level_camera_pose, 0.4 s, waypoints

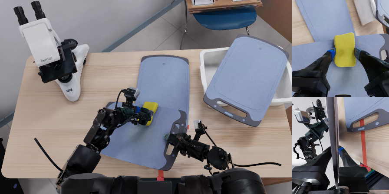R 29 854 214, -79 41 45, 39 91 -16, 7. L -50 877 324, 57 73 37, 80 -42 -42, 51. Camera 994, -5 91 40, 100 6 0
R507714304421541545539591484007 L488719331557573537580458458051

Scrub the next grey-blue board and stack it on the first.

R507713304421541546539591486000 L471728335550578538586459471010
